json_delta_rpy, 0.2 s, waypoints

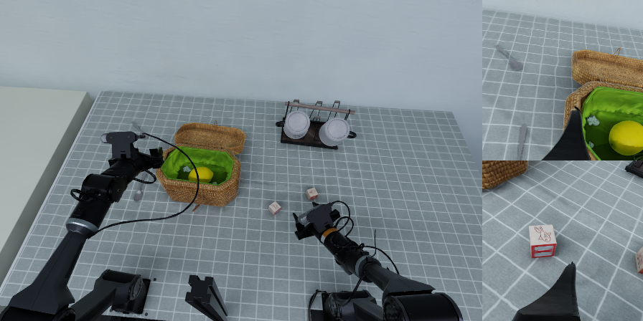R 263 -205 80, 77 36 -53, 51 -84 16, 67. L 332 276 260, 82 -6 -57, 3 -99 14, 65. Camera -96 -22 911, 54 4 -84, 8 -100 1

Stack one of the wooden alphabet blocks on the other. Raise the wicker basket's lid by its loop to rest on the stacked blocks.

{"right": {"position": {"x": -1.2, "y": 50.9, "z": -26.9}, "rotation": {"roll": 7.0, "pitch": 3.7, "yaw": 11.2}, "grip": 0.62}, "left": {"position": {"x": 73.2, "y": -24.8, "z": 0.0}, "rotation": {"roll": 2.2, "pitch": 2.7, "yaw": -3.1}, "grip": 0.56}}
